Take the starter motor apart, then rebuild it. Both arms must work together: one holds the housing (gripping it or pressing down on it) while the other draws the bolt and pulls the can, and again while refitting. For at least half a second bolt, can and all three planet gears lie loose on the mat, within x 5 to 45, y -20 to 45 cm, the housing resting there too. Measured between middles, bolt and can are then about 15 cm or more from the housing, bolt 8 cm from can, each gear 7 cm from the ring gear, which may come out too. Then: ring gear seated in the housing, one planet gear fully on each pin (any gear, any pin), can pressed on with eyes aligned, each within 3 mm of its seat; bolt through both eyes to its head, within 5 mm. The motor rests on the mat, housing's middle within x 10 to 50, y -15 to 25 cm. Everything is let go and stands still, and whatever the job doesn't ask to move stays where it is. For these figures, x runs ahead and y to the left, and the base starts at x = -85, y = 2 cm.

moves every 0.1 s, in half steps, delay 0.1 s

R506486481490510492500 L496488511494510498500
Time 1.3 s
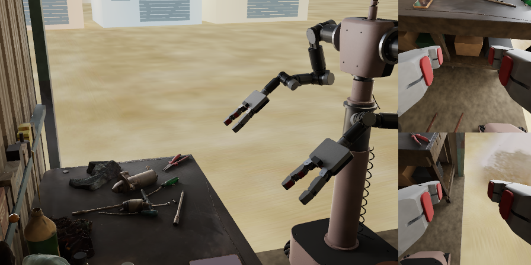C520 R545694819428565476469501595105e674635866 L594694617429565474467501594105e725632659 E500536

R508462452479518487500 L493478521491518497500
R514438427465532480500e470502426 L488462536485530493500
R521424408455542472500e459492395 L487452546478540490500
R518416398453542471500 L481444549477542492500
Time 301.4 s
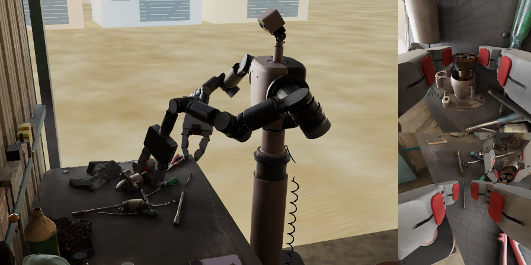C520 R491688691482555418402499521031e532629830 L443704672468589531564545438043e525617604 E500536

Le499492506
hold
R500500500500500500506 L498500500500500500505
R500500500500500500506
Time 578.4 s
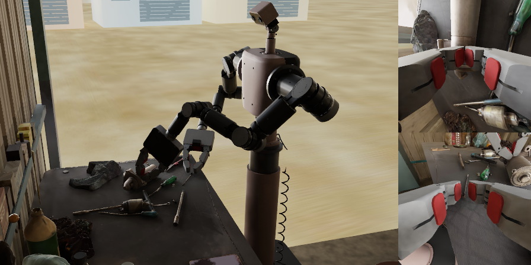C520 R491704693482538409402499519022e535648839 L438697659450582528572558461011e540629601 E500536

R500500500500500500505
hold
hold
hold
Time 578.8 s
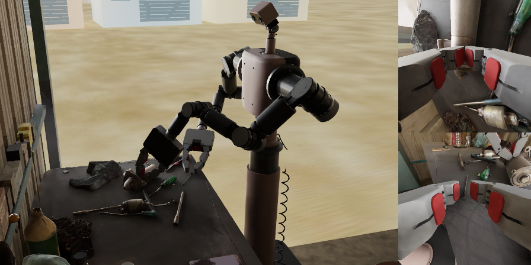C520 R491704693482538409402499519029e535648839 L438697659450582528572558461011e540629601 E500536

hold
hold
R502500499500506500500
R501500498500510500500
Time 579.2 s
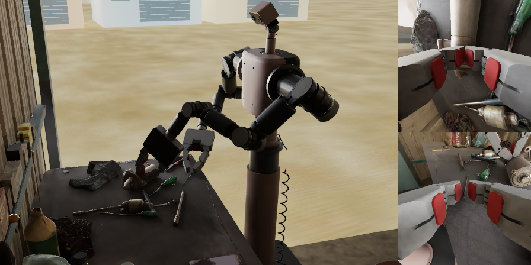C520 R491704693482538410402499519022e536649838 L438697659450582528572558461011e540629601 E500536

R503500497499512498500
R501500496500512500500
R502500499500508500500
R500502500
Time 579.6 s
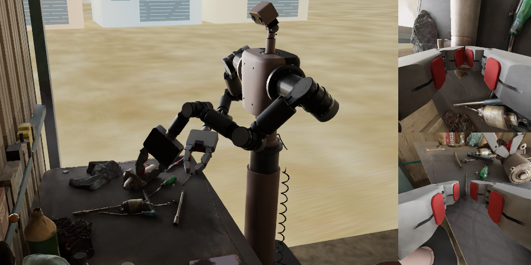C520 R492705692475538411404500527029e545652836 L438697659450582528572558461011e540629601 E500536

R500504500
R500502500
R499502502
R499504502
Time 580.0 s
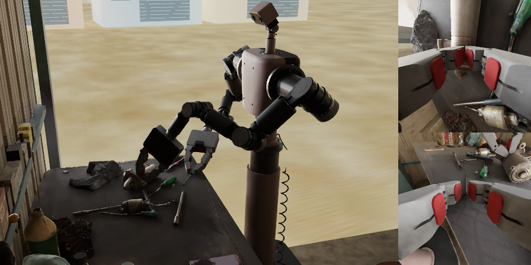C520 R492705692474538411404500528022e547653835 L438697659450582528572558461011e540629601 E500536

hold
hold
hold
hold
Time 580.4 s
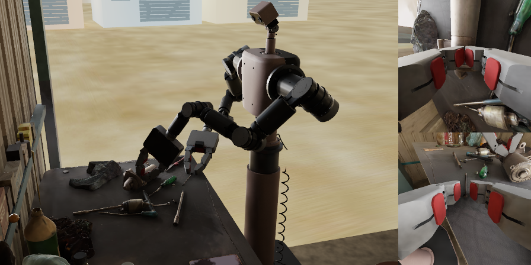C520 R492706692474538411404500528026e547653835 L438697659450582528572558461011e540629601 E500536

hold
hold
R500500500
R500502500
R500504500
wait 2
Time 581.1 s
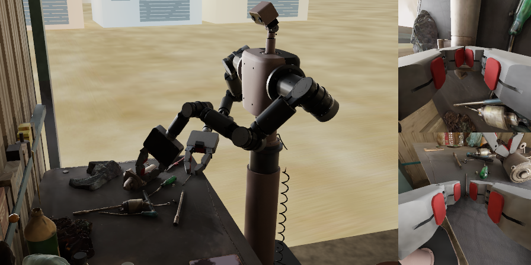C520 R492706692474538411404500528026e547653835 L438697659450582528572558461011e540629601 E500536

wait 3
R499500502
R499498504
R499498504
R499498504
R501498504
R501496504
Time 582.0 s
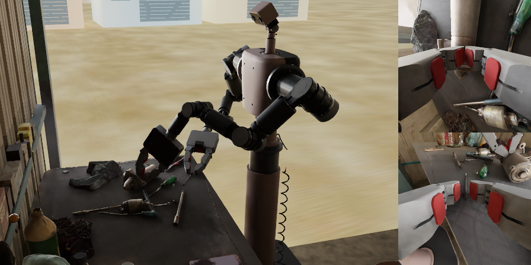C520 R492706692474538411404500528026e547653835 L438697659450582528572558461011e540629601 E500536

R499496502500500500496
R499496502
R499500502
hold
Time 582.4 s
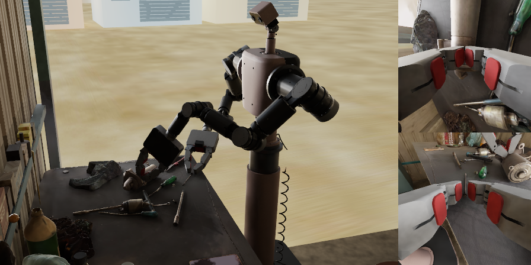C520 R492705693474538411404499527021e547652836 L438697659450582528572558461011e540629601 E500536

R499502502
hold
R500502500
R500504500
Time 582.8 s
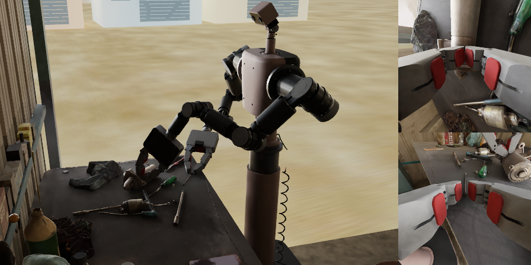C520 R492706693474538411404499527021e547652836 L438697659450582528572558461011e540629601 E500536

hold
hold
hold
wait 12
R499498502500500500496
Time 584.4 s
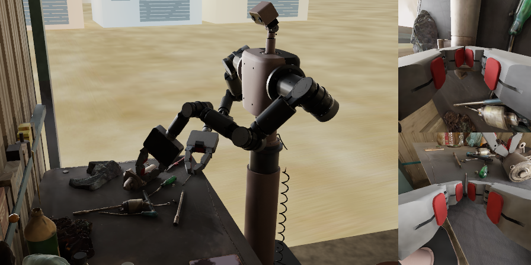C520 R492706693475538411404500527020e547653836 L438697659450582528572558461011e540629601 E500536

hold
hold
hold
hold
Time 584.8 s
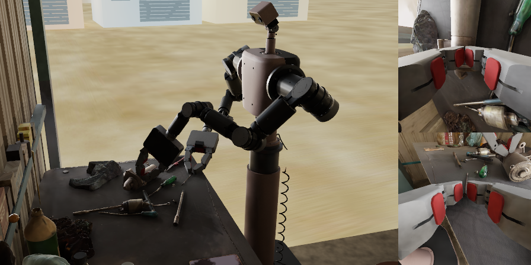C520 R492706693475538411404500527014e547652836 L438697659450582528572558461011e540629601 E500536

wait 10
R500494500
R500490500
R499488502
R499488502
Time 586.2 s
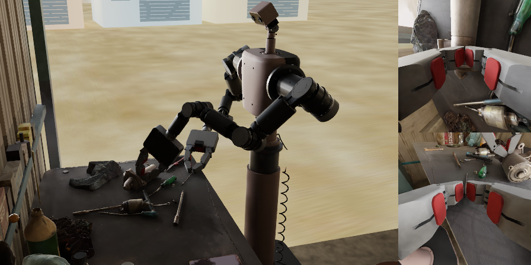C520 R492705693474538411404499528014e547652836 L438697659450582528572558461011e540629601 E500536

R500488500
R502488501
R501488502
R499490502
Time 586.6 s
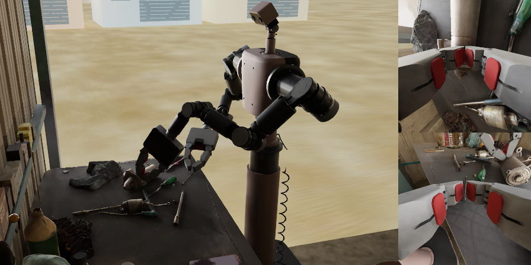C520 R491702693474538411404499528014e546652837 L438697659450582528572558461011e540629601 E500536

R500494500
hold
hold
hold
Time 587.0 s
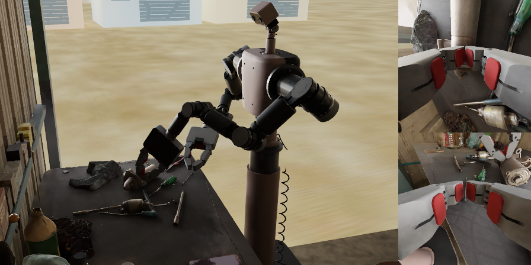C520 R492701693474538411404499527014e545651837 L438697659450582528572558461011e540629601 E500536

R499502502
R500504500
R500502500500500500506
R500504500500500500506
R500506500500502500505
R500506500500502500505
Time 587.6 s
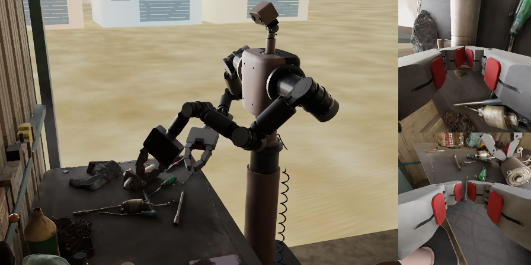C520 R492702693474538411404500527020e546651837 L438697659450582528572558461011e540629601 E500536

R500508500e496500499
R500510500e496500499
R499512502
R499510502
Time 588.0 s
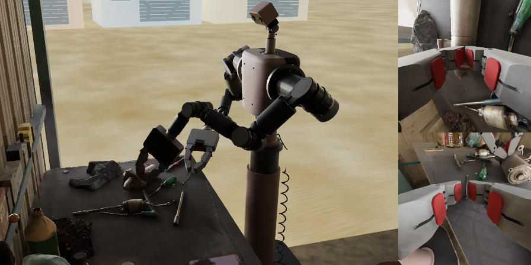C520 R492704692474538411404500528021e546652836 L438697659450582528572558461011e540629601 E500536

R499508502
R500506500
R500506500
R499506502
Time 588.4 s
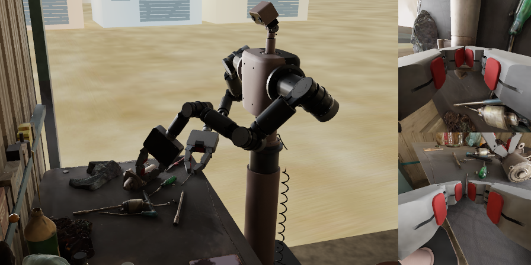C520 R492705692474538411404500528021e547652836 L438697659450582528572558461011e540629601 E500536

hold
hold
hold
hold
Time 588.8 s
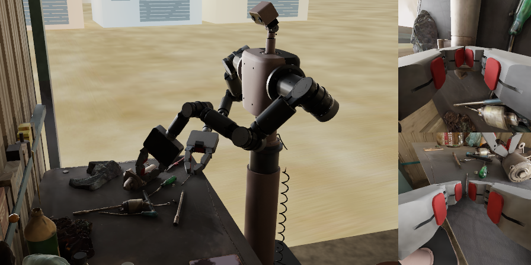C520 R492706692474538411404500528022e547653835 L438697659450582528572558461011e540629601 E500536

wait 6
R500498500500500500495
R500498500500500500495
hold
hold
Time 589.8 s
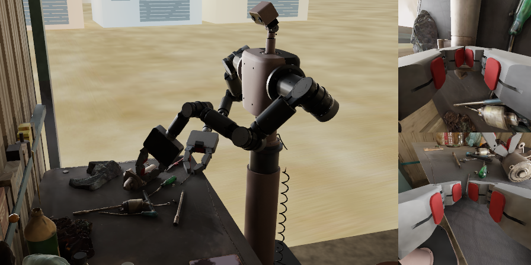C520 R492706692474538411404499528016e547653835 L438697659450582528572558461011e540629601 E500536

hold
hold
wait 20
R501494502
R499488502
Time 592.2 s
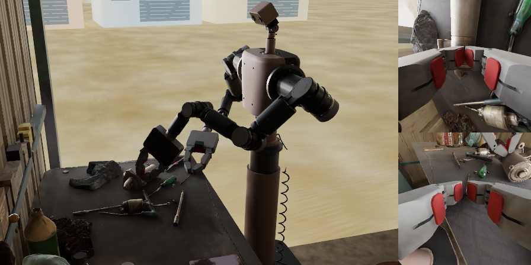C520 R491706692474538411404499528015e547653835 L438697659450582528572558461011e540629601 E500536

R500488500
R500488500
R499488502
R501486502
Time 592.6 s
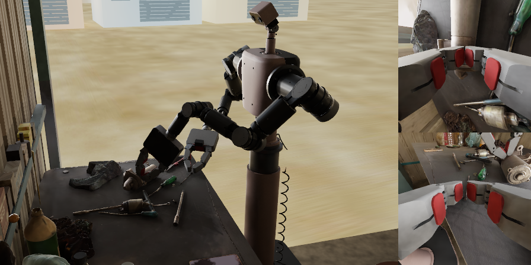C520 R491703693474538411404499528015e546652836 L438697659450582528572558461011e540629601 E500536

R502486501
R500488500
R500492500
hold
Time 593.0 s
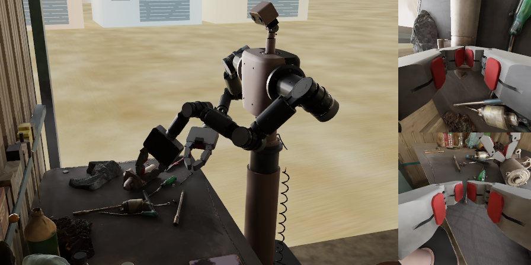C520 R492701692474538411404499528015e545651837 L438697659450582528572558461011e540629601 E500536

hold
hold
R499502502500504500500
R501506504498506499500
R503506503498508499505
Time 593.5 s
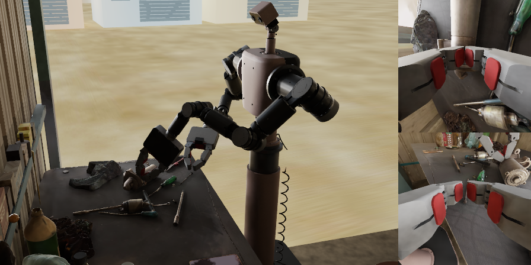C520 R491701693473538412404499529015e545651837 L438697659450582528572558461011e540629601 E500536

R501508504500510500505
R501506502498508499506
R499508504498508501506
R499512504
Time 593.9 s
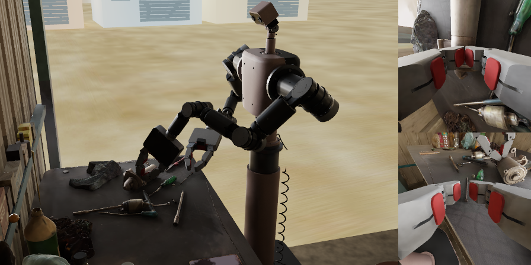C520 R492702693469537412406500534023e554653835 L438697659450582528572558461011e540629601 E500536

R499514502
R499510502
R499508502
R499506502
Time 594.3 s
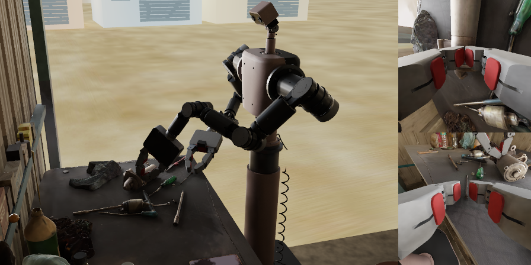C520 R492704693467536413406500535023e559654832 L438697659450582528572558461011e540629601 E500536

R499506502
R499506502
R499506502
R499504502
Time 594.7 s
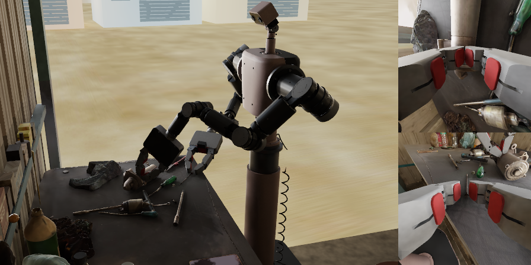C520 R492706693467536413406500535023e559655832 L438697659450582528572558461011e540629601 E500536

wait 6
R499498502
R497496503
R497494503
R497496503
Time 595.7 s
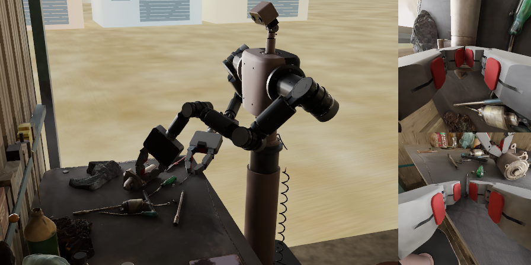C520 R492706693467536413407500536023e560655832 L438697659450582528572558461011e540629601 E500536

hold
R497498503
R497500503
R499502502
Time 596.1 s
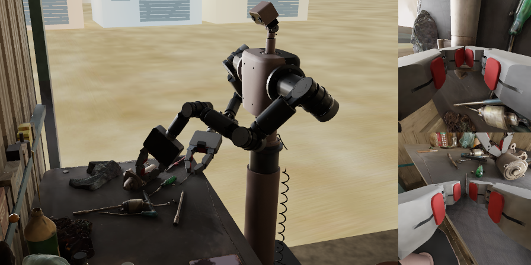C520 R492706694467536413407499536023e559654832 L438697659450582528572558461011e540629601 E500536

R500502500
R500502500
hold
hold
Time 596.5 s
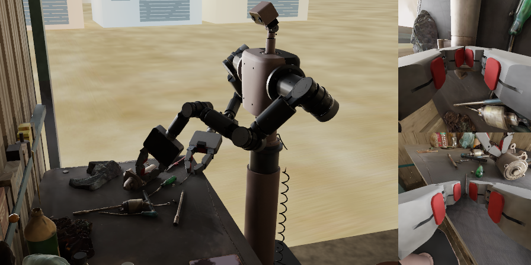C520 R492706693467536413407500536023e559654832 L438697659450582528572558461011e540629601 E500536

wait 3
R498500501
hold
R498500499
R498500499500500500494
R500500500500500500494
hold
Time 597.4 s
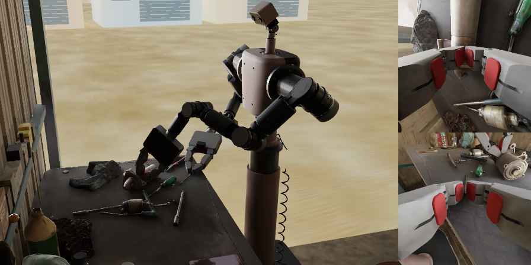C520 R491706693467536413407500536015e559655832 L438697659450582528572558461011e540629601 E500536

hold
hold
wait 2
R499498502500500500496
hold
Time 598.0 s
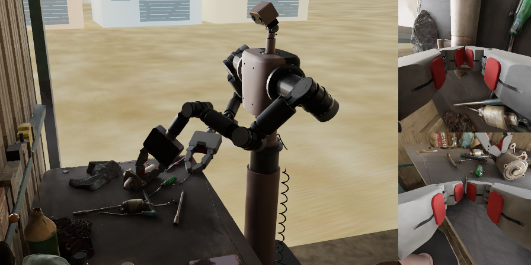C520 R491706693467536413407500536012e559655832 L438697659450582528572558461011e540629601 E500536

R500500500500502500507
hold
hold
R499500502500500500505
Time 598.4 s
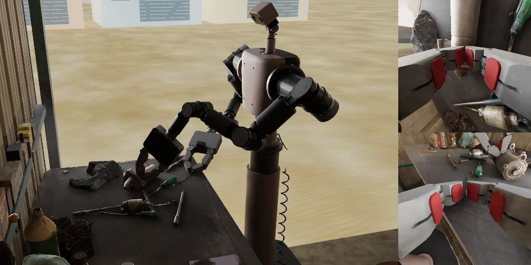C520 R491706693466536413407500536009e559655831 L438697659450582528572558461011e540629601 E500536

hold
R499500502500500500507
hold
hold
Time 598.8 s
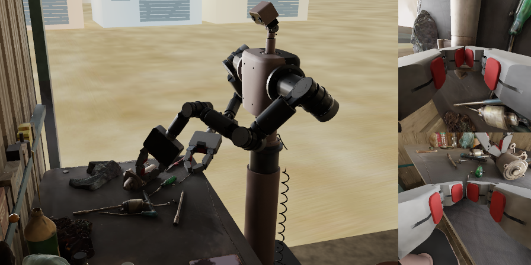C520 R491706693467536413407500536008e559655832 L438697659450582528572558461011e540629601 E500536

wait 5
R500494500
R500488500
R502486501
R501486502
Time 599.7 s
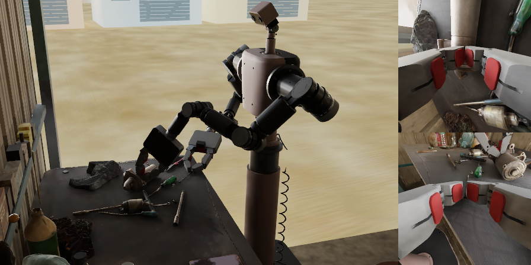C520 R491705694466536413407499536009e558654832 L438697659450582528572558461011e540629601 E500536

R499488502
R500488500
R500486500
R500486500
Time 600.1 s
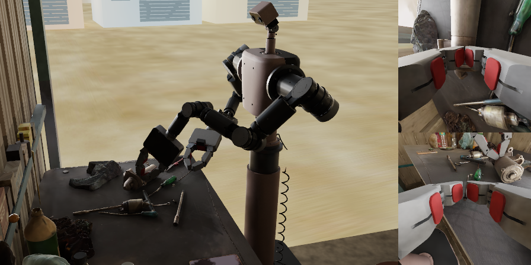C520 R491703694466536413407499536009e557654833 L438697659450582528572558461011e540629601 E500536

R502492501
hold
hold
hold
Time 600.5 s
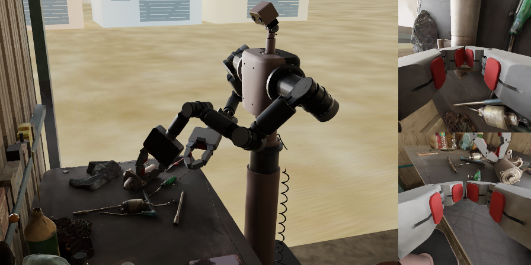C520 R491701694466536413407499536009e556653835 L438697659450582528572558461011e540629601 E500536

R492486506
R487472511
R477478525
R467490539
R461498545
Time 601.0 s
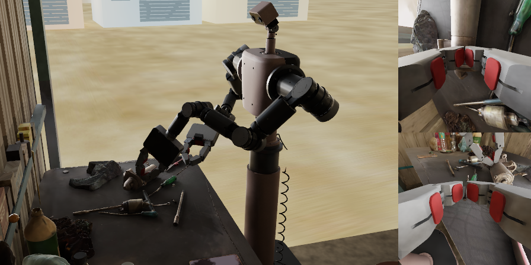C520 R487697697467536413407500536009e552650839 L438697659450582528572558461011e540629601 E500536

R459502547
R457502544
R458502543
R456504540502502499500
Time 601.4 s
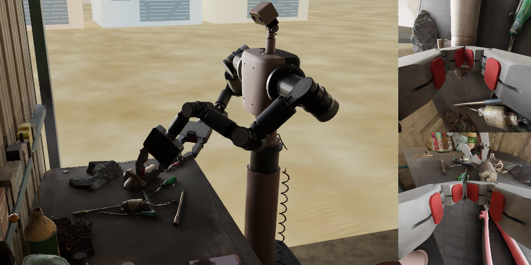C520 R478696707467536413407500536009e547645844 L438697659450582528572558461011e540629601 E500536

R453504537504504499500
R451504535504504499500
R452504533504504499500
R455504529504504499500
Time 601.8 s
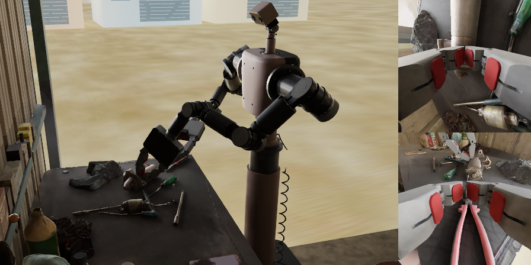C520 R468697714465539415408500538009e541641847 L438697659450582528572558461011e540629601 E500536

R457506528
R467508516502502501500e491502495
R474512505e494508490
R483514495
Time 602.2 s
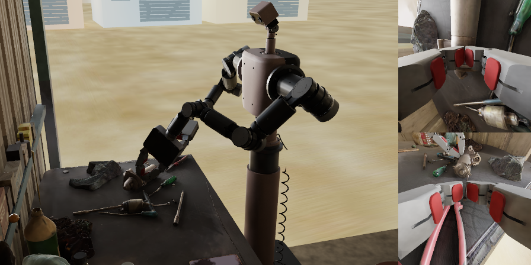C520 R459699719463541416408500540009e537639847 L438697659450582528572558461011e540629601 E500536

R490516491
R496508493
hold
hold
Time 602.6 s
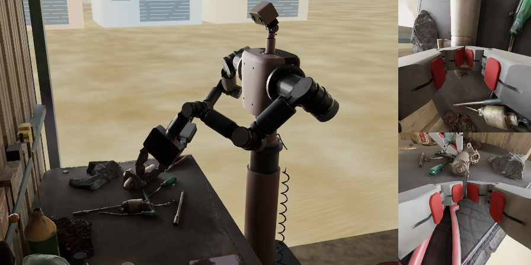C520 R457701717463541416408499540009e535641845 L438697659450582528572558461011e540629601 E500536

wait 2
R498498499
R498496499
R498496499
R497498497
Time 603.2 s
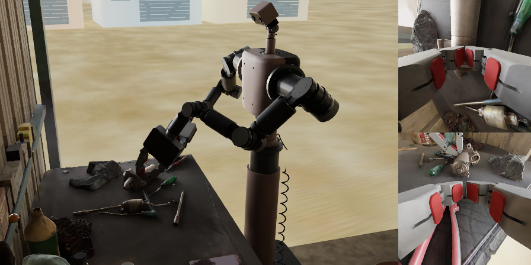C520 R457701717463540416408499540009e535642845 L438697659450582528572558461011e540629601 E500536

R497500497
R497500497
hold
hold
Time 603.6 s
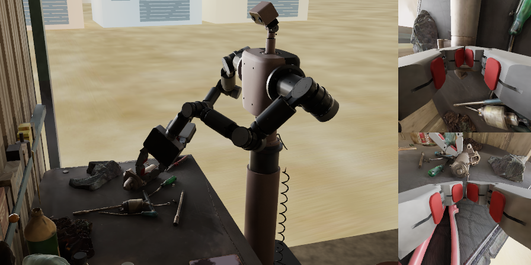C520 R457701716463540416408499540009e534642845 L438697659450582528572558461011e540629601 E500536

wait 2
R500498500
R499498498
R497500497
R496500499
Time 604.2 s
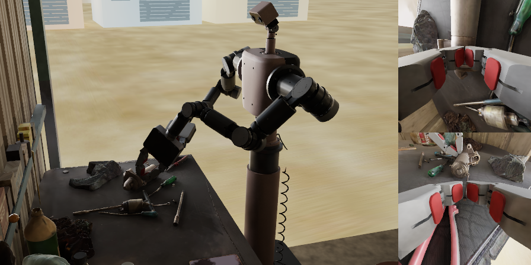C520 R456701716463540416408499540009e534642844 L438697659450582528572558461011e540629601 E500536

hold
hold
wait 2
R501498498
R499500498
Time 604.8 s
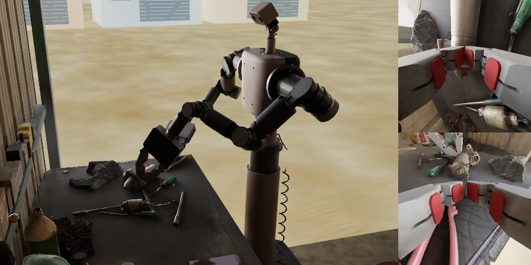C520 R456701715463540416408499540009e533642844 L438697659450582528572558461011e540629601 E500536

R499500498
R499498498
hold
hold
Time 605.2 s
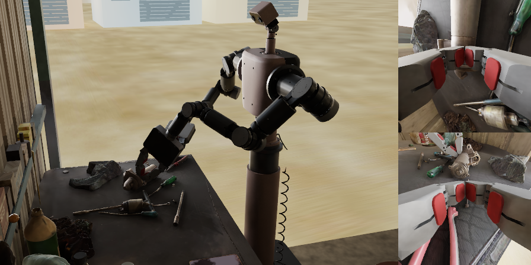C520 R456701714463540416408499540009e533642844 L438697659450582528572558461011e540629601 E500536

hold
hold
hold
R492504498500500500509
R487508494501496498509
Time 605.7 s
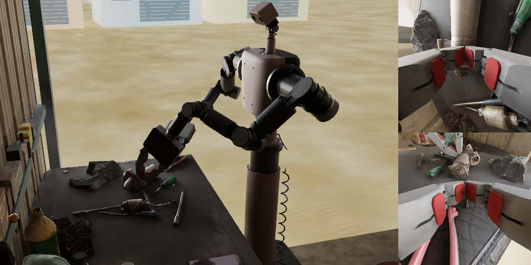C520 R455701714463541416408499540012e532642844 L438697659450582528572558461011e540629601 E500536

R485508494502494499510
R485508494502494501510
R491508495
R494508500
